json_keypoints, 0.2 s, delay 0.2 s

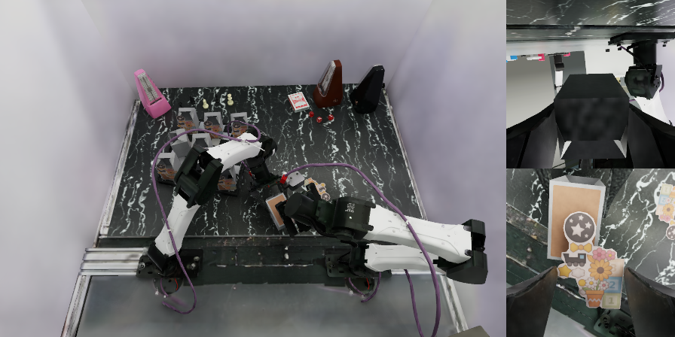R 118 -102 174, 54 34 -77, 54 -84 1, 72. L 178 -50 95, -67 -38 -64, 42 -90 8, 62. Camera -157 -3 956, 48 3 -88, 0 -100 -3
{"right": {"points": [52.2, -142.2, 266.7, 93.0, -63.2, 173.9, 142.1, -140.7, 174.9]}, "left": {"points": [258.3, -4.5, 171.6, 195.2, -86.6, 98.4, 160.3, -12.7, 91.6]}}

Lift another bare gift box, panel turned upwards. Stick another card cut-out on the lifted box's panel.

{"right": {"points": [50.6, -135.6, 277.7, 96.6, -48.2, 196.5, 143.5, -122.8, 190.7]}, "left": {"points": [256.4, -3.9, 171.8, 189.2, -83.7, 100.8, 154.5, -13.8, 98.0]}}
